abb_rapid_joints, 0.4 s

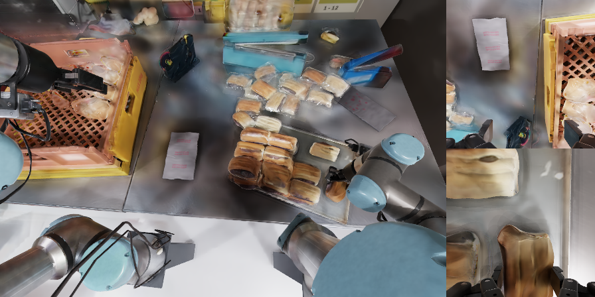R joints 52 -102 149 -137 -90 -201, 301 -374 31, 0 0 -100, -30 -95 0, 61. L joints 73 -126 112 -103 -82 -15, 374 368 418, 47 0 -88, 0 100 0, 87. Camera 72 -3 757, 43 8 -90, 9 -99 -5
T_ROB_R: MoveAbsJ [51.5,-102.0,149.1,-136.9,-89.9,-201.0], vmax, fine, tool0;
T_ROB_R: g_MoveTo 61.5;
T_ROB_L: MoveAbsJ [72.7,-126.2,112.2,-103.3,-81.9,-15.1], vmax, fine, tool0;
T_ROB_L: g_MoveTo 87.3;

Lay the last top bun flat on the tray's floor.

T_ROB_R: MoveAbsJ [51.2,-101.3,149.5,-138.0,-89.9,-201.6], vmax, fine, tool0;
T_ROB_R: g_MoveTo 21.7;
